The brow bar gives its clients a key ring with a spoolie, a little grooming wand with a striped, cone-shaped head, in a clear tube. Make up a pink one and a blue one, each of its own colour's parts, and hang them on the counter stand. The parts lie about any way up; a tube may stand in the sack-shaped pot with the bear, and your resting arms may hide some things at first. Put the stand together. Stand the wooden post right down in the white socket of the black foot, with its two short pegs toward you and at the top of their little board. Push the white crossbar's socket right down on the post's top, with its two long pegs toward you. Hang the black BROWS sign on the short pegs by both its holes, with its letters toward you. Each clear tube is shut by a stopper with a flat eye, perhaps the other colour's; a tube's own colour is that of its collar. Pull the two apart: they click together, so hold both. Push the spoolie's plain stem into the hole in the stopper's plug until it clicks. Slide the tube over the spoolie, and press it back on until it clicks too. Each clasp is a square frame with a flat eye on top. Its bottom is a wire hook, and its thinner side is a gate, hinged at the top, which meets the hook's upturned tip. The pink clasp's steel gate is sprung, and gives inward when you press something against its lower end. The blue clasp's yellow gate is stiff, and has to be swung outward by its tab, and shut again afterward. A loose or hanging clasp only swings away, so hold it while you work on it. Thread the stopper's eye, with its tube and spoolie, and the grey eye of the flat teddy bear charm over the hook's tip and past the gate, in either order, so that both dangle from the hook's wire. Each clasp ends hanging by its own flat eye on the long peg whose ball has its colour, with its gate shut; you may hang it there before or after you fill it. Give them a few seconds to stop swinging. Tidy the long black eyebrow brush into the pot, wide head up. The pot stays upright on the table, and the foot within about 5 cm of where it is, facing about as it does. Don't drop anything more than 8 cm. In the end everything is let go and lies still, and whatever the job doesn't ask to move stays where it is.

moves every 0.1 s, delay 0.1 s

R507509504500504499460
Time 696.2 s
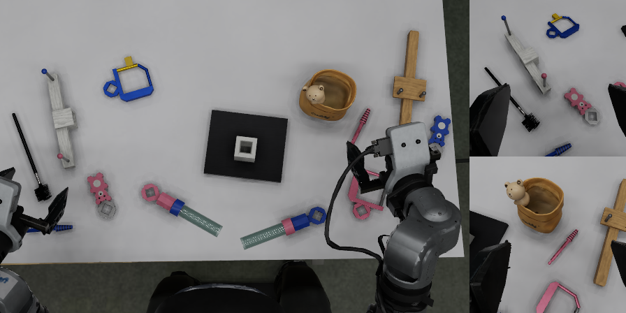C579 R550726300477563575597506525080e549715230 L428725284529557577594497467080e442716219

R514518508500508499460
R527534516499515498467
R538544521499520496486
R542550524499522496500
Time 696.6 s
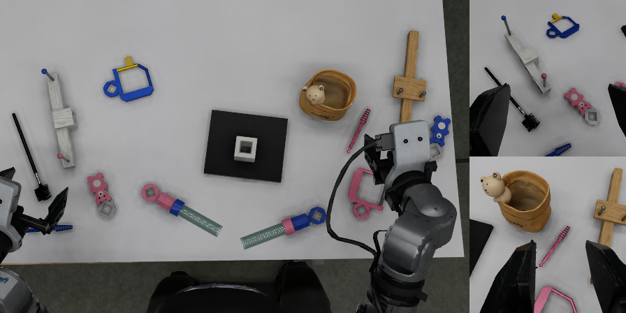C579 R556737304488564576599505511034e545715232 L428725284529557577594497467080e442716219

R543551524499522496500
R536542519499518497500
R526534515500514498500
R513517509501507499500
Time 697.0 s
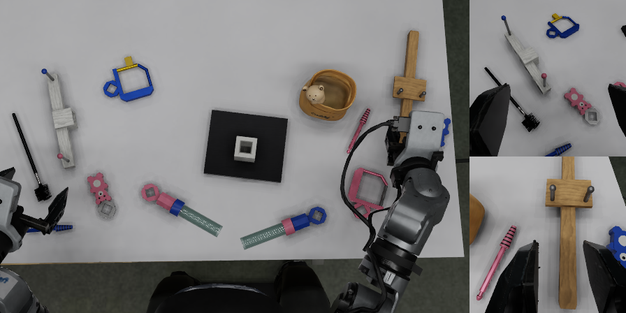C579 R569753310509566575599501488034e541715237 L428725284529557577594497467080e442716219

R506505506501503499500
R502497505
R501495505
R500495505
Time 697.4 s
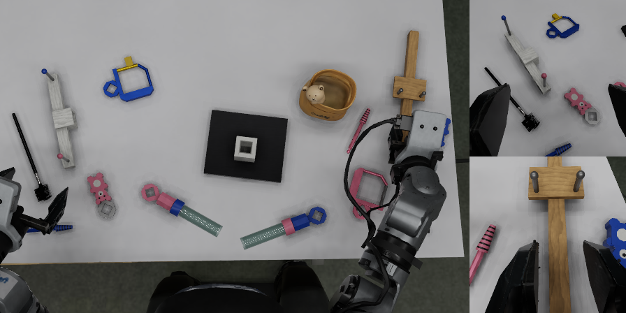C579 R570756310511567574599501485034e541715239 L428725284529557577594497467080e442716219

R500494505
R500495504
R500496503
R500497502
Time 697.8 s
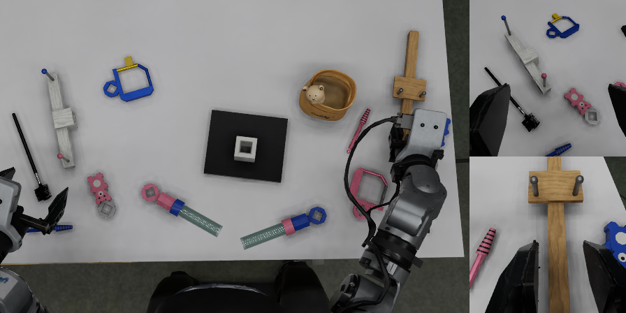C579 R570754311511566575599500485034e541715239 L428725284529557577594497467080e442716219

R500498501
hold
hold
hold
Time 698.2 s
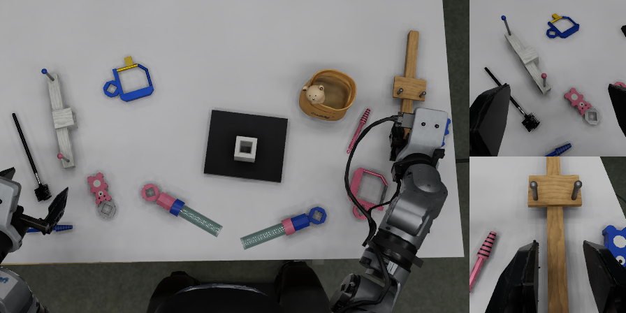C579 R570754312512565575599500485034e542714240 L428725284529557577594497467080e442716219

hold
R500505506
R500509511
R500512513
R501512509
R501510506
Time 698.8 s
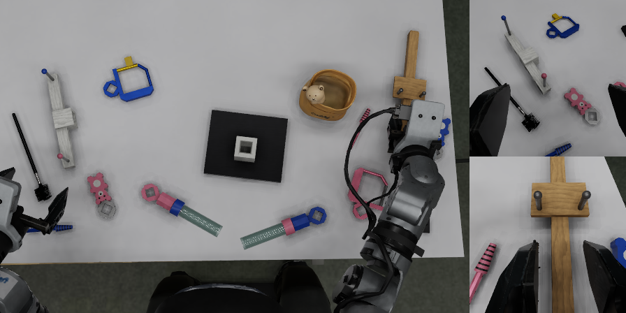C579 R570756316511565575599500485034e543713243 L428725284529557577594497467080e442716219

R501508505
R501507505
R501507505
R501508505
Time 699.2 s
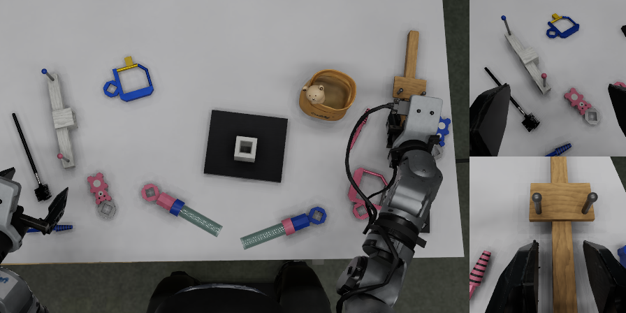C579 R570758318511565575599500485034e544711245 L428725284529557577594497467080e442716219

R501507505
R501505503
R500503500
R501501499500500501466
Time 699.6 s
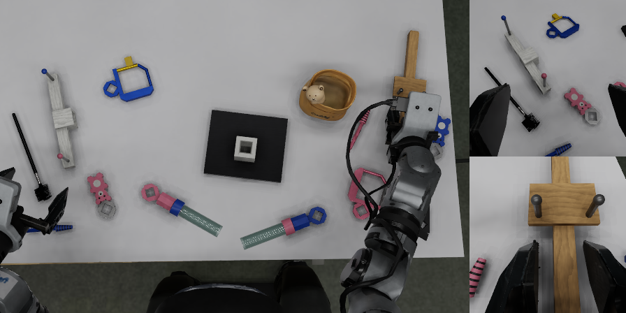C579 R570760319511565575599500485034e545710247 L428725284529557577594497467080e442716219

R501500500501500501466
R501500500500500500479
R501501500500500500485
R501501499500500500485
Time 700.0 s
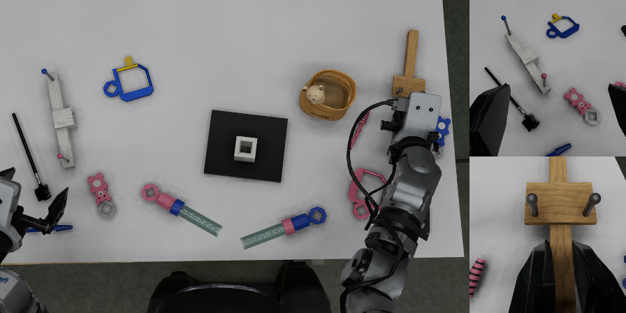C579 R571760319511565575599500485015e545710247 L428725284529557577594497467080e442716219

R500501499500500500485
hold
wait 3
R500484500
R500468500
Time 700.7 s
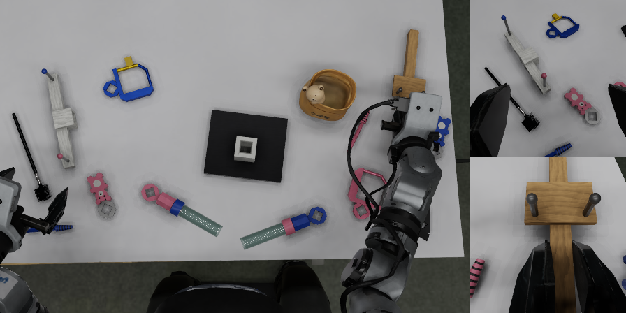C579 R571759319511565575599501485015e544711246 L428725284529557577594497467080e442716219

R492462500502495496490
R483464501504489491490
R467460500507480485490
R458450501509474481490
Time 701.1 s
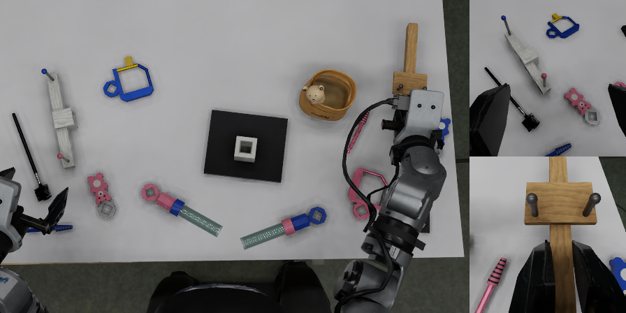C579 R566748318508562578600494495015e543713242 L428725284529557577594497467080e442716219

R450442501511470478490
R447441501511469478490
R448442499511470477490
R449444498511470478490
